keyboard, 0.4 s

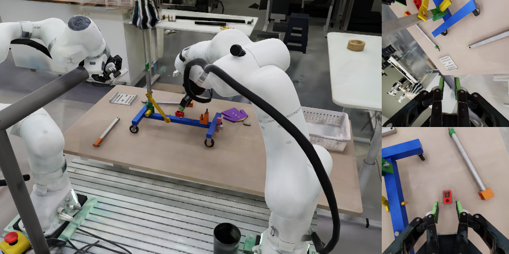R -31 768 1326, -44 87 24, 46 -1 89, 38. L -316 601 1265, 11 83 55, -73 44 -52, 21. Camera 829, 0 55 83, 100 0 0

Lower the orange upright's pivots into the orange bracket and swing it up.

R> a7 f20 w4 L> x1
